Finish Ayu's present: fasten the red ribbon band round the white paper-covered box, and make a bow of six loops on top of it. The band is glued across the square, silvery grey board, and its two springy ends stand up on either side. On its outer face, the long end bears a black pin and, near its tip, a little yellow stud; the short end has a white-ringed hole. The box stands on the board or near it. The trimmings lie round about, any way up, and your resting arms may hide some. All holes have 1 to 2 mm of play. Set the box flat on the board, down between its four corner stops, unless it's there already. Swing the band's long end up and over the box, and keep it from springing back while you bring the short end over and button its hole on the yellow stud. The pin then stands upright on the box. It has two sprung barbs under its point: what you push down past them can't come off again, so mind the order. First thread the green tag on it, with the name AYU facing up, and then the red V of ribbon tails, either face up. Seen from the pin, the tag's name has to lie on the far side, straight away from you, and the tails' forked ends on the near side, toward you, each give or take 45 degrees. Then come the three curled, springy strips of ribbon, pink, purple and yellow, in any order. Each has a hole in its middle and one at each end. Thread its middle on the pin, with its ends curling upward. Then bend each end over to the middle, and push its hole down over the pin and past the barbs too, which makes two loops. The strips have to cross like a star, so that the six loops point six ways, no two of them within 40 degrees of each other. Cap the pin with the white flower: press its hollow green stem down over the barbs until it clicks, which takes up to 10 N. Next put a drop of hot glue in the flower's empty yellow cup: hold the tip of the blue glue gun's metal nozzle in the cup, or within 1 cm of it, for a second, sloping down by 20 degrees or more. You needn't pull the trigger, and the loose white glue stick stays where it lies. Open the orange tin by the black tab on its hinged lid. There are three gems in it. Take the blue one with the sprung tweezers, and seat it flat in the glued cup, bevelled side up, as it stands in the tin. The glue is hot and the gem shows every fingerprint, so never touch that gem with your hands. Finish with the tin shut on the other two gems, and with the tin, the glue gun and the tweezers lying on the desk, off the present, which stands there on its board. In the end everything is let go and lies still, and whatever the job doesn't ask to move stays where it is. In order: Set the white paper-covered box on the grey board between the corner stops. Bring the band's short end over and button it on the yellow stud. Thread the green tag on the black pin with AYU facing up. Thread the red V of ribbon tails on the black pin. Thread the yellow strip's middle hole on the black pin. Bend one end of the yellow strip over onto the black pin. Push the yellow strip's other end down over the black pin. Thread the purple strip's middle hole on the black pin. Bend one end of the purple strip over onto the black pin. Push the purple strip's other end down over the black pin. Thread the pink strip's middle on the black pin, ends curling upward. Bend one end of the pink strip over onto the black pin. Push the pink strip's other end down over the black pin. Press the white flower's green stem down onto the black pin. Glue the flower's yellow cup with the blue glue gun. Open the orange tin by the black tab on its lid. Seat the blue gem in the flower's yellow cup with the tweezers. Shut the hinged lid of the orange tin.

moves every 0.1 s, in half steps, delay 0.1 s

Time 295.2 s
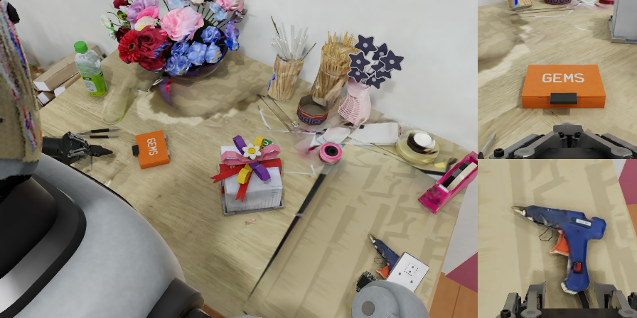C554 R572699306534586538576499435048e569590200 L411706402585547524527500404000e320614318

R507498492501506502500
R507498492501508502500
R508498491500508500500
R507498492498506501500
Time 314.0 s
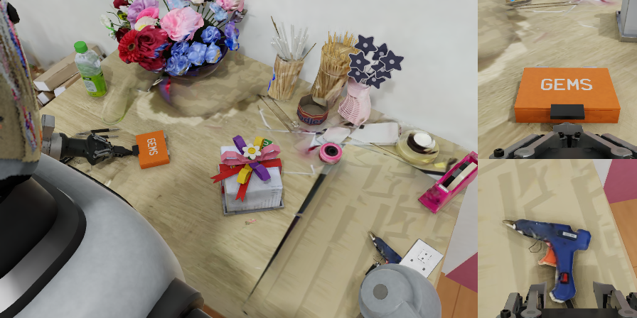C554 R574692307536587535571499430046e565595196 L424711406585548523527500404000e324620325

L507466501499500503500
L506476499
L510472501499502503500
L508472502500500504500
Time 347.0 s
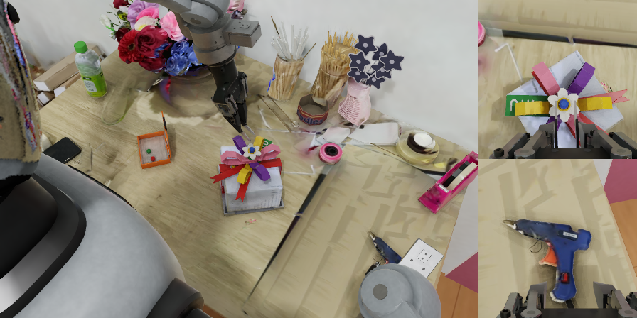C554 R574692307536587535571500430046e565595196 L499657381524596488455500410024e413528371

hold
L489502504500498496500
L478502510500496491500
L469504511500494491500
L470504508500496491500
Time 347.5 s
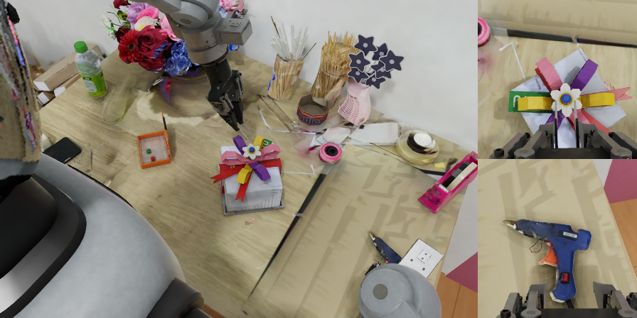C554 R574692307536587535571500430046e565595196 L496658383529595489458502409024e408528372

L471504505500496491500
L472502507499496494500e462500498
L477502504499498494500e471498498
L476502507501498493500
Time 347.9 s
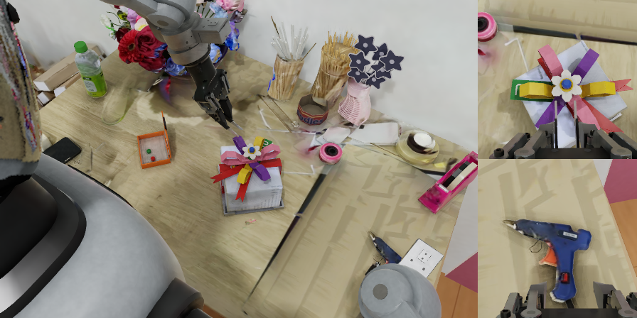C554 R574692307536587535571500430046e565595196 L491658384535593489460504408024e399529372

L473504509501496493500
L472502507498496492500
L472502507498496492500
L473504509500496491500
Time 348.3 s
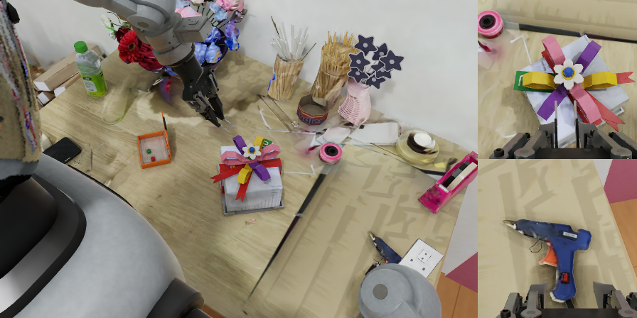C554 R574692307536587535571500430046e565595196 L486658387540591490463506407024e391530372

L473504509500496491500
L478502506499496494500
L478502506499496494500e455518502
L476504507500496491500e451522503
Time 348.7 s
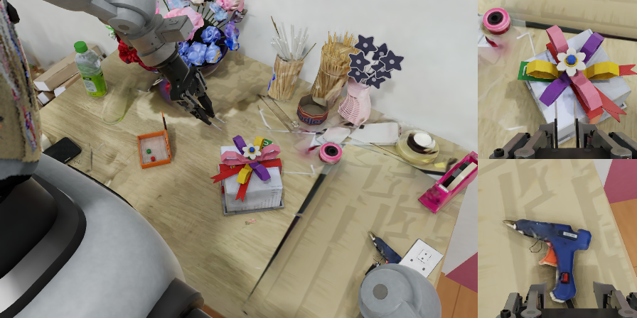C554 R574692307536587535571500430046e565595196 L481659389545589491466508406024e383532372

L473506509498496492500
L473506506499498494500
L475504509499496494500
L474506508498496492500
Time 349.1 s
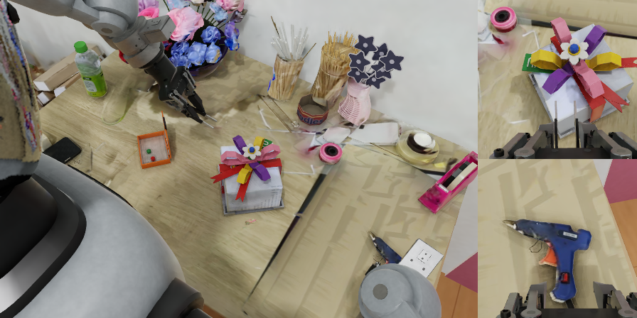C554 R574692307536587535571500430046e565595196 L475660391550586492469509405024e374536372

L479504507499498494500e460520495
L478506506500498496500
L478506506500498496500
L476508507497496495500
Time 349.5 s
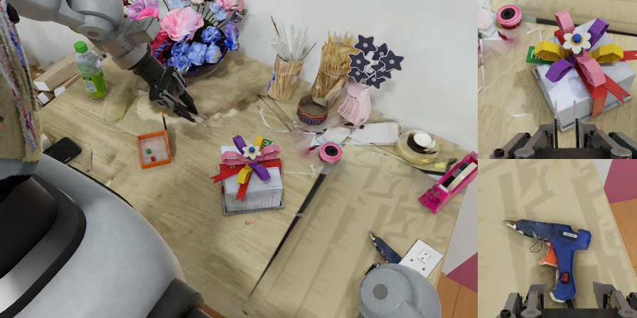C554 R574692307536587535571500430046e565595196 L471662393553584492471510405024e367540371

L475508509497496495500
L474508510
L475508512498498497500
L483506510
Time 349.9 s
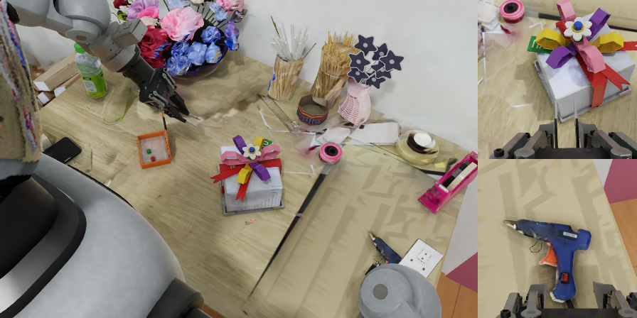C554 R574692307536587535571500430046e565595196 L466663394556583492472509404024e362543370

L481508511500498496500
L478506510500498496500e468520493
L474510510498496497500
L476508514498496497500
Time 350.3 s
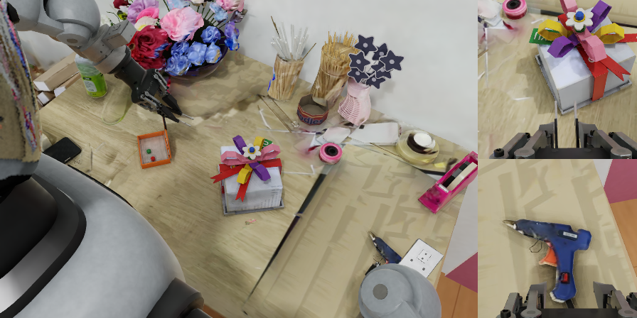C554 R574692307536587535571500430046e565595196 L461665396558581492474509404024e357546369

L475508512498498497500
L475508512500498496500
L481508511500498496500
L480508509498498497500
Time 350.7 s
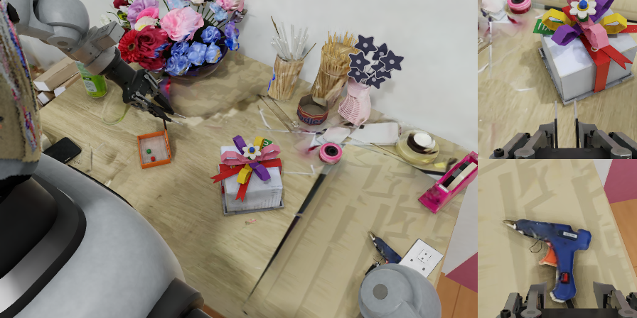C554 R574692307536587535571500430046e565595196 L456667398560580492476509403024e353549367

L479508512498498497500
L476508514498496497500
L475508512499496494500e475520489
L475508512499498494500e475520489
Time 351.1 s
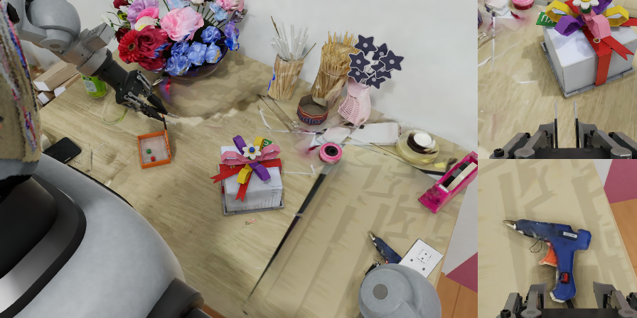C554 R574692307536587535571500430046e565595196 L452669401562578492477508403024e350551366

L475510512
L480506514499496498500
L481508511498496497500
L478510510
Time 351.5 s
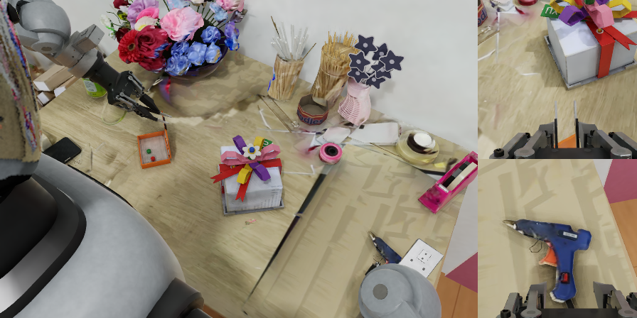C554 R574692307536587535571500430046e565595196 L447671402564576492479507403024e346554364

L475512512500498496500
L476510514500496496500
L475510512498496497500
L475510512498498497500
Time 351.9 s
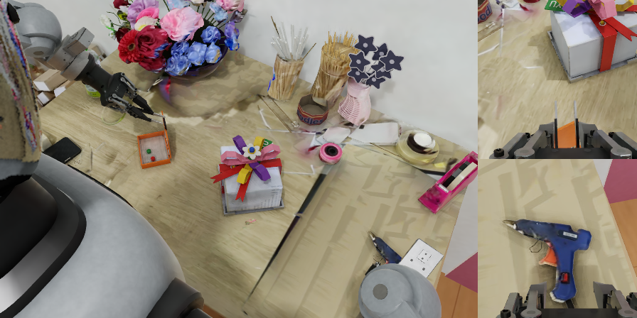C554 R574692307536587535571500430046e565595196 L442673405566575492481507402024e344556364

L481508511500498496500
L481510511
L479512512500496496500
L476514514498496497500
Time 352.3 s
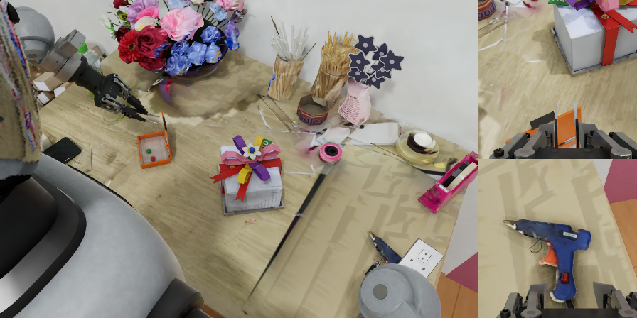C554 R574692307536587535571500430046e565595196 L438675406568573493482507402024e343557363

L476514514498496497500
L478512515500496496500
L476516511498496497500
L481512511498496497500
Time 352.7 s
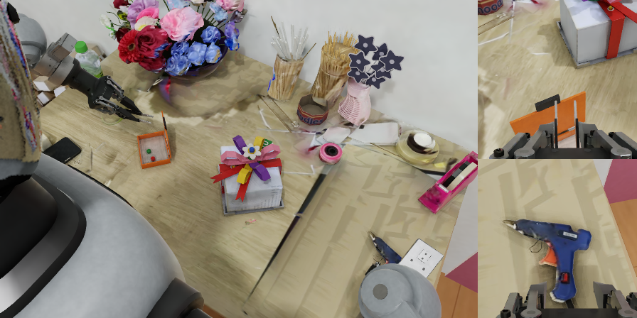C554 R574692307536587535571500430046e565595196 L433678409570571494485506401024e341560363

L481512511
L480514509500496496500
L479516512500496496500
L477518513498496497500
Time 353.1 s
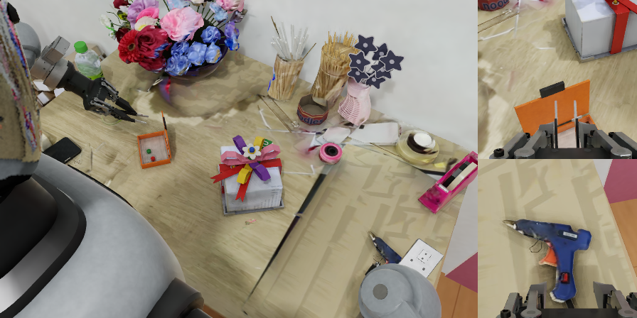C554 R574692307536587535571500430046e565595196 L429681411572569495487506401024e340563363

L477516513498496497500
L476518511498496497500
L480516509
L481516511500496496500
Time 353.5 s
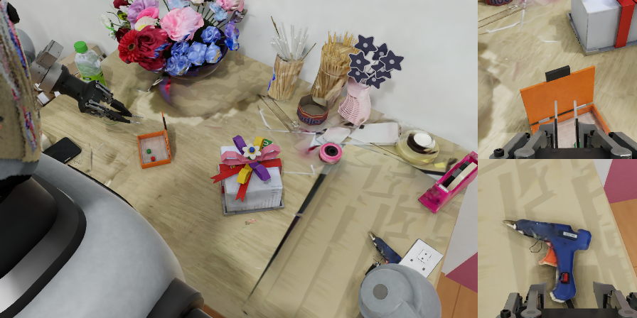C554 R574692307536587535571500430046e565595196 L425684413574568496489505401024e339566363

L479516512500496496500
L476520511498494497500
L477516513498496497500
L476518511498496497500
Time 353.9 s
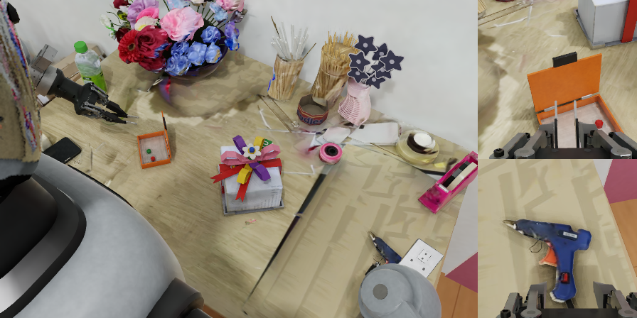C554 R574692307536587535571500430046e565595196 L421688415576565497492504400024e337570362

L478516515500496496500
L484512512
L481514511499496498500
L480514514500496496500
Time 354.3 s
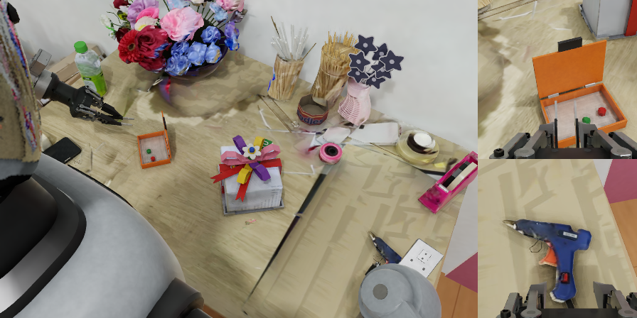C554 R574692307536587535571500430046e565595196 L417690417577564498495504400024e336575362

L479516512500496496500
L477516513498496497500
L478514515498496497500
L478516515500494496500
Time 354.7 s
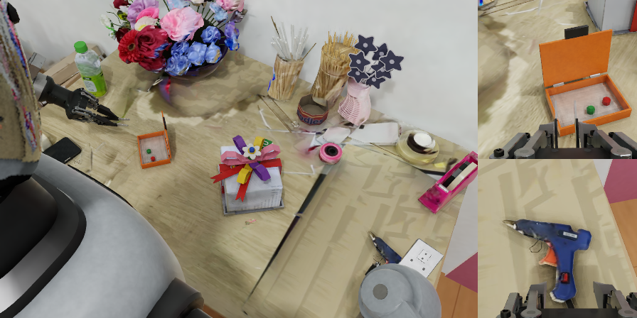C554 R574692307536587535571500430046e565595196 L413694419579562499497503400024e334580361

L482512513
L481514511499496498500
L480516514500496496500
L478516515500496496500
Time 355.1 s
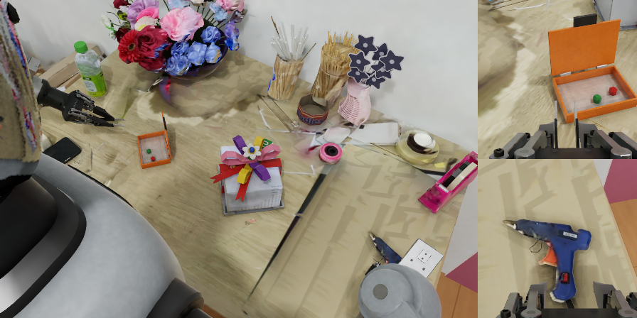C554 R574692307536587535571500430046e565595196 L409697421580560501499502400024e333585360

L478514515500496496500
L480512518500496496500
L479514516
L482510517501496497500
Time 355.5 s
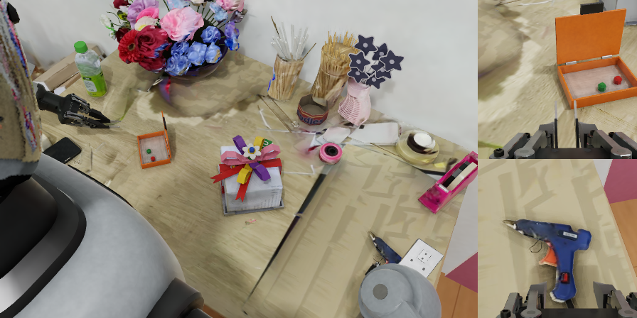C554 R574692307536587535571500430046e565595196 L405700422581558502501501400024e331593358

L486512515
L490516510501496497500
L492516509
L492514509
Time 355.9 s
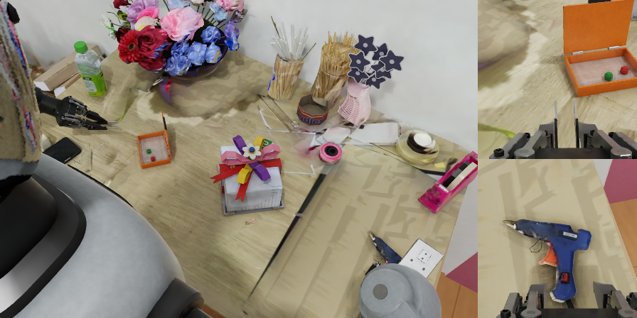C554 R574692307536587535571500430046e565595196 L402704424582557504504501400024e331600356

L494512510501498497500
L493510508
L493510508
L497508506
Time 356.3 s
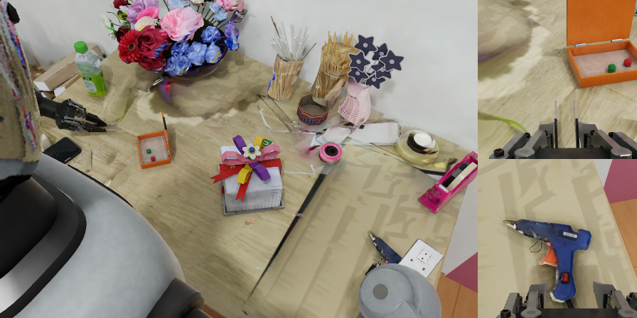C554 R574692307536587535571500430046e565595196 L401707425583556504504500400024e331604355

L500508504
L501508502
L501508502
L501510502e501522493
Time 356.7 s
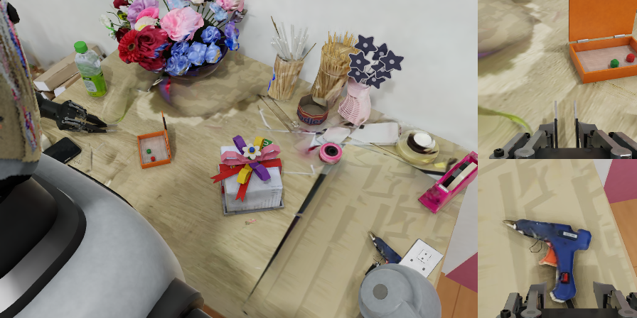C554 R574692307536587535571500430046e565595196 L400709426583556504505501400024e331608354

L503510501e502524492
L501506502
L499506503
L501508502
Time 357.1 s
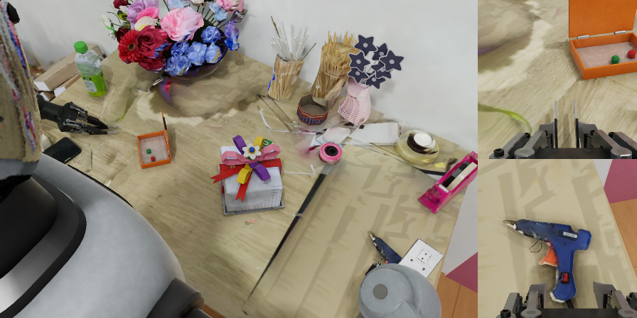C554 R574692307536587535571500430046e565595196 L400711426583556504505501400024e332611353

L503508501
L500508500
L500508500
L501508502
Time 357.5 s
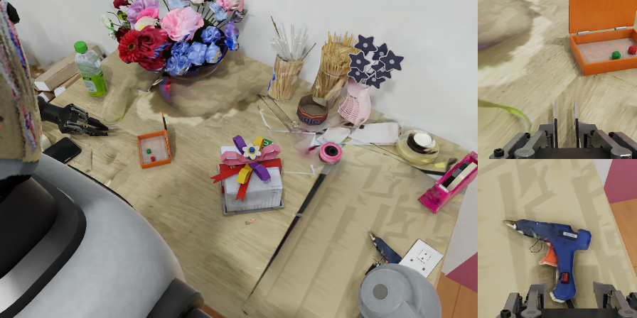C554 R574692307536587535571500430046e565595196 L400712426583556504505501400024e332613353

L503506501
hold
hold
hold
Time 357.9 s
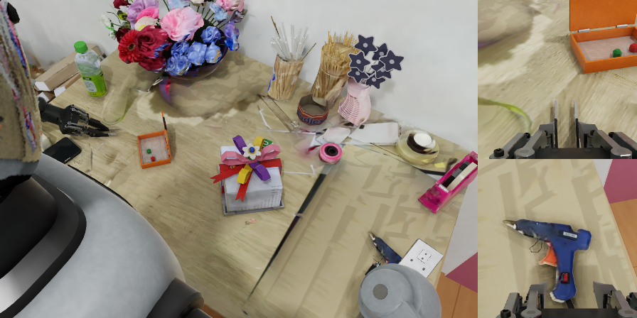C554 R574692307536587535571500430046e565595196 L400713426583556504505501400024e332614353

hold
L500502500499500498522
L500502500499500498522
L500500500500500500515
hold
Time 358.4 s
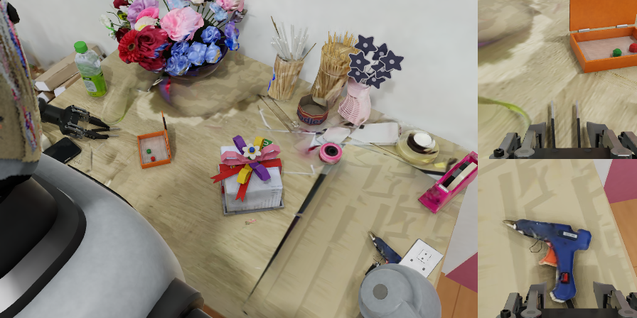C554 R574692307536587535571500430046e565595196 L400713426583556504505501400045e333615353

hold
hold
hold
L492474498
L483446498
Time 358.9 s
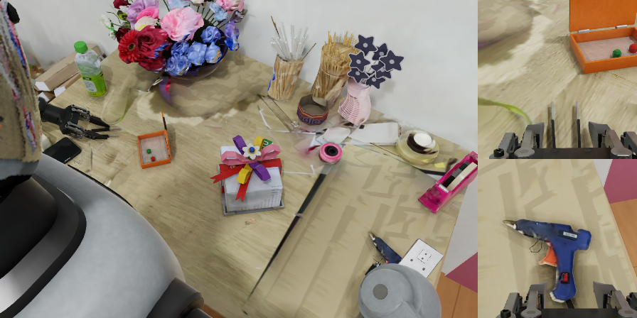C554 R574692307536587535571500430046e565595196 L400712425583555504505500400045e332609354

L499434498501500506500
L522442490501502513500
L537462479499504514500
L536482478498506513500
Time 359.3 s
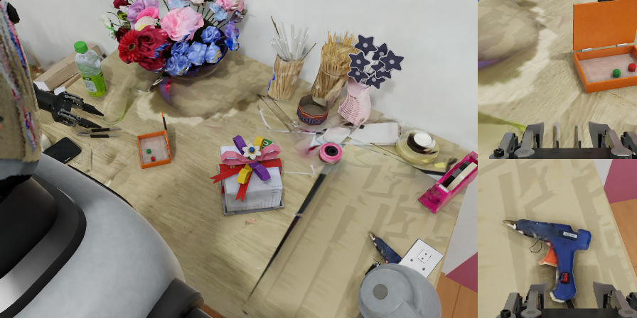C554 R574692307536587535571500430046e565595196 L400700427579560506506502400045e331592358

L529496474495504512500
L526490485497502511500
L528488489499502510500
L527490487499502510500
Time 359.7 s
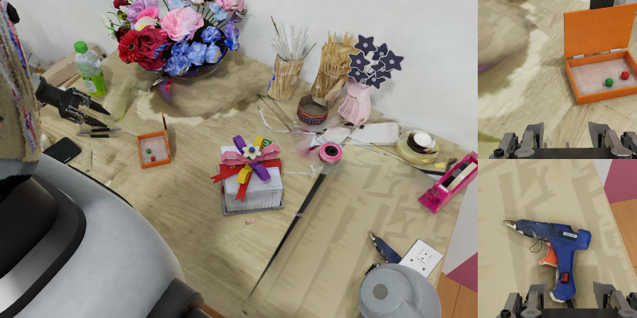C554 R574692307536587535571500430046e565595196 L406697424573568504504501400045e336578363

L527488487499502510500e524452518
L529486490499502510500e526452517
L528488489500502512500
L531486489500502512500
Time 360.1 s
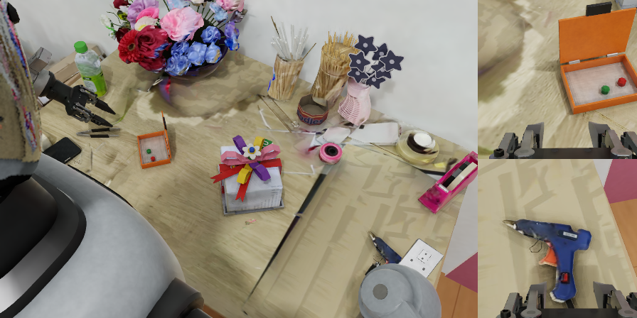C554 R574692307536587535571500430046e565595196 L411695423568573503503501400045e341570366

L530486488499502510500
L532484491500502509500
L530484492500502509500
L531484494500502509500
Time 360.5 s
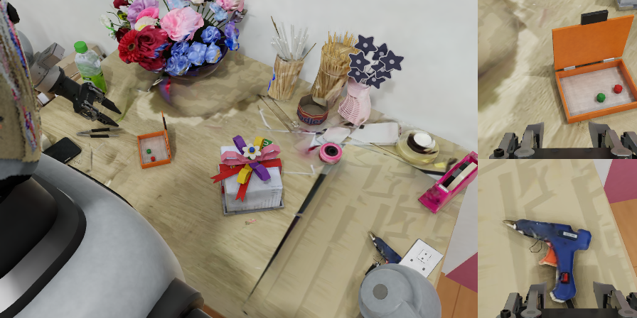C554 R574692307536587535571500430046e565595196 L416693421562579502502501400045e345563367

L529484495500502512500
L528484493500502512500
L529484495500504512500
L527488491500504512500
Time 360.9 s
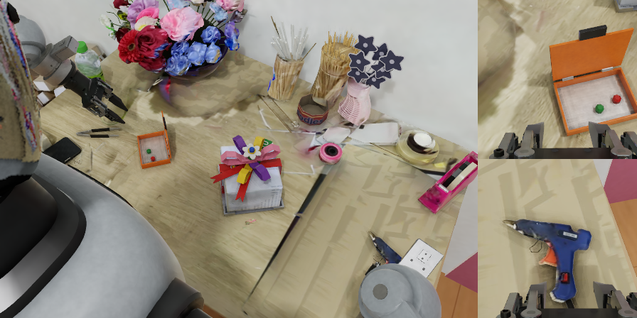C554 R574692307536587535571500430046e565595196 L421690420555584501501501400045e349558369

L529486495500502512500e517484506
L528486493499502510500e518484508
L522488494499502507500
L520490495500502509500
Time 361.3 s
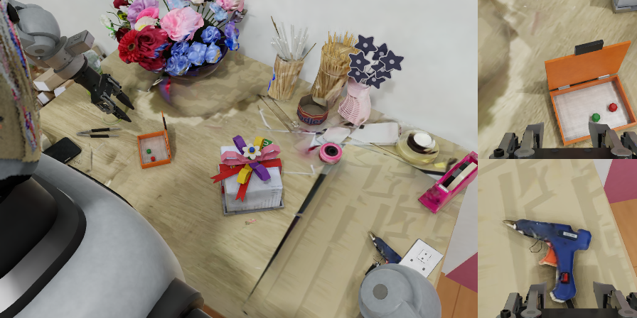C554 R574692307536587535571500430046e565595196 L426687420549587501499501400045e353554371

L524490493500502512500
L529484495500504512500
L529486495500504512500
L528488496500504512500
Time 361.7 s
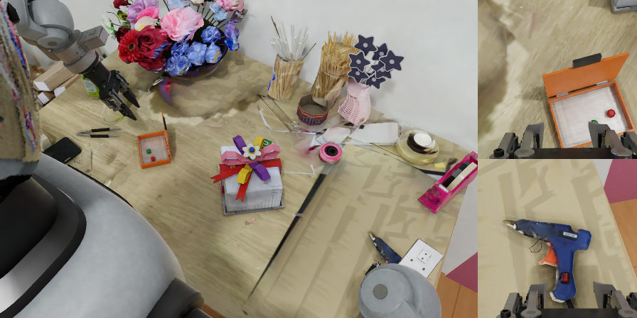C554 R574692307536587535571500430046e565595196 L430685419542591500498501400045e358550372

L528486496500502512500
L519490496499502507500e517490506
L522492494500502509490e520492507
L523496492501502513490
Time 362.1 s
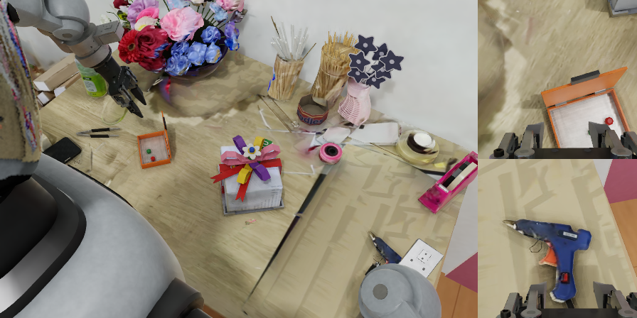C554 R574692307536587535571500430046e565595196 L434683418535594499497500400044e365547374

L533490493501504513493
L528492493501504513500
L528492496501502513500
L523494496500502509500
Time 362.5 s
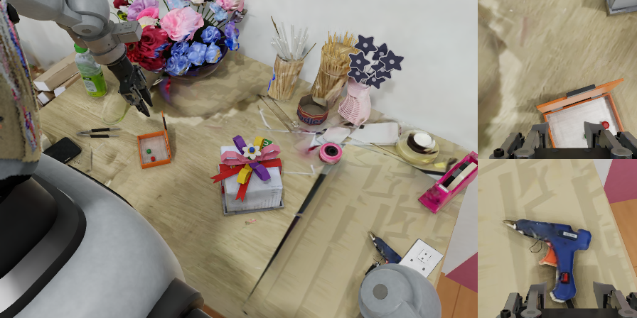C554 R574692307536587535571500430046e565595196 L440681417526597499495500400036e373543377

L524498498501502511478
L523500496502502515478
L532498496502504515484
L529500495502502515495e583476504
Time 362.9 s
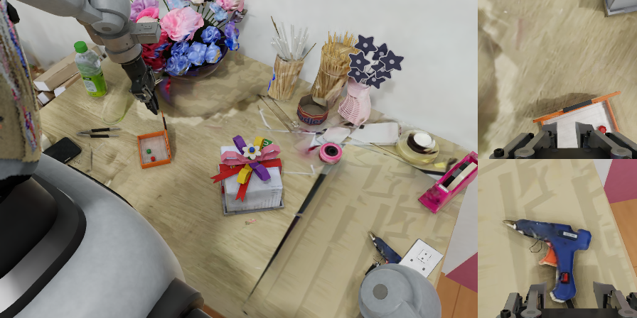C554 R574692307536587535571500430046e565595196 L445681416517599499494500400017e384541379

L528500496502502515500e591474499
L524506498503502517486
L521514497503502517486
L525514495502502515493
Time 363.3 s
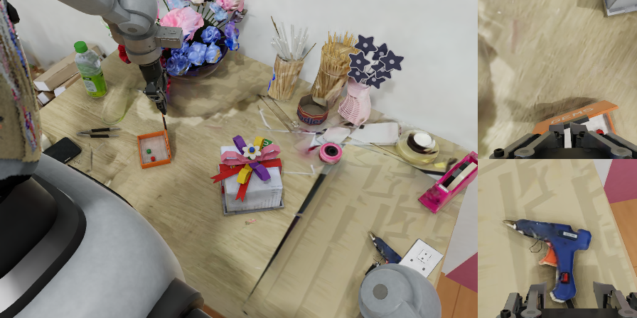C554 R574692307536587535571500430046e565595196 L450682414505600500492500400004e400537379

L512518498500502509500e574494493
L502524499e558494493
L486528503
L480522497499498498500
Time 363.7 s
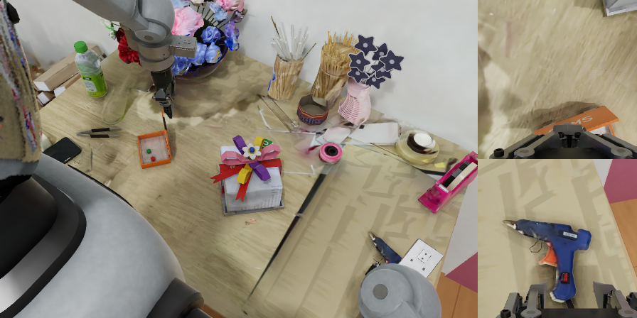C554 R574692307536587535571500430046e565595196 L452686414500600500491500400000e411537379

L478514494500498496500
L473512492e499492494
L473508490500502496500e498488492
L470502492499502494500
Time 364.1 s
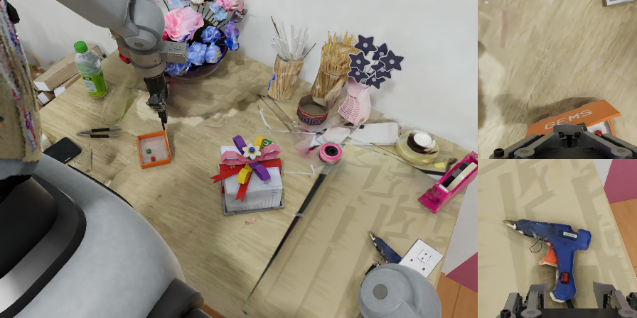C554 R574692307536587535571500430046e565595196 L448689413503600500492500400000e409538380

L467500491499498494500
L470500492501498493500
L482500492
L481504490500500496500
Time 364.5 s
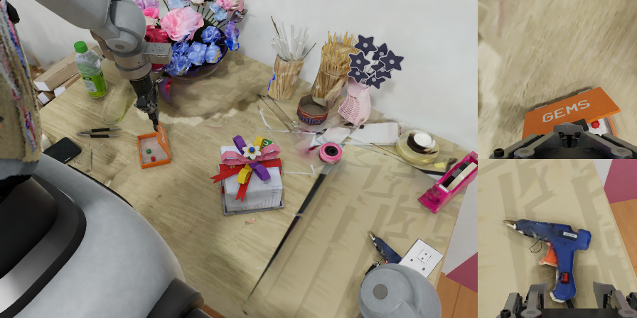C554 R574692307536587535571500430046e565595196 L442689411508600500492500400000e402537379

L479506491500502491500
L469510490497500490500
L470510492497500490500
L483504494
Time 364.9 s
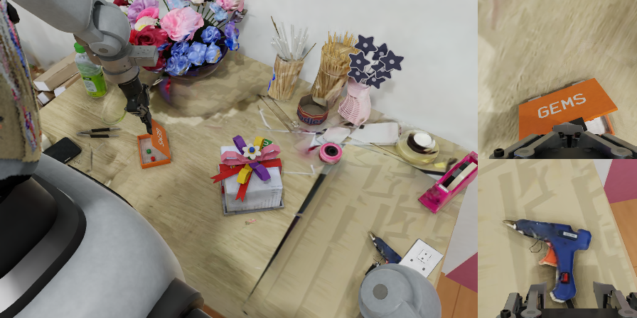C554 R574692307536587535571500430046e565595196 L437691410515599499491500400000e396537379

L483508494500498496500
L483512494501500490500
L473516492499500489500e451516503
L474516491499500489500
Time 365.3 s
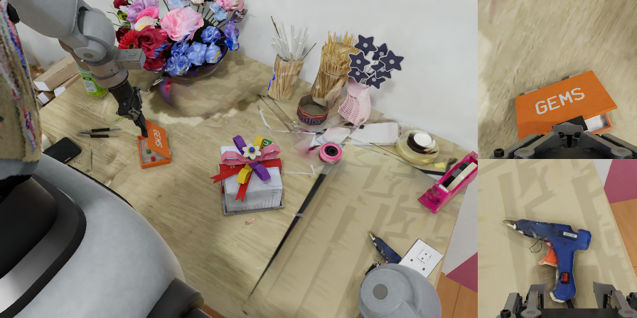C554 R574692307536587535571500430046e565595196 L434693409520598499491500400000e390539379

L486508496499498494500
L487512493500498496500
L488516495500500491500
L479522491499500489500
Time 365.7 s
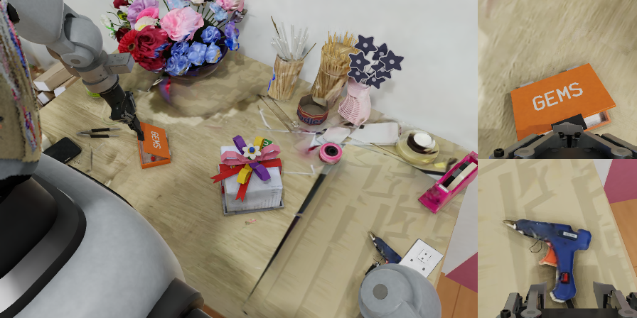C554 R574692307536587535571500430046e565595196 L431696408527596498492500400000e383542379

L479520496500500491500
L486514499
L489514501500500496500
L491516500499500494500
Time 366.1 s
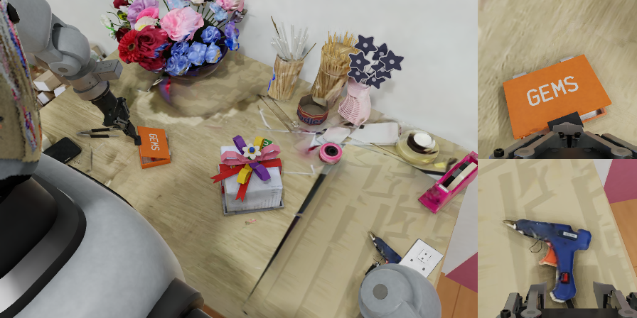C554 R574692307536587535571500430046e565595196 L428699407532595498491500400000e378545380

L487520498499498494500
L491516500
L491514500500500496500
L494512501e479516500
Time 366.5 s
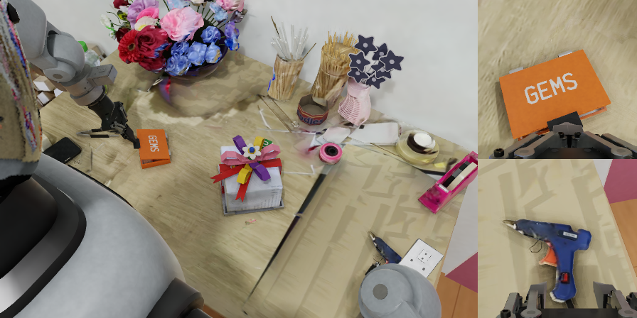C554 R574692307536587535571500430046e565595196 L427702406536593497491500400000e375549381

L491512500501500497500
L498506501
L499506503500500496500
L498508501
